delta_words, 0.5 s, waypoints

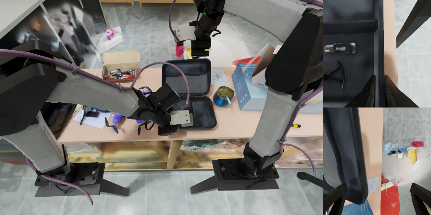R 141 344 541, -7 89 45, -4 -45 89, 84. L 66 522 250, 56 83 4, 2 3 -100, 10. Camera 558, 1 83 56, 100 -1 0

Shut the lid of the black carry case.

R right 9 down 87 near 12 tipnear 19 ccw 1 tipright 4 open 1 L close 9
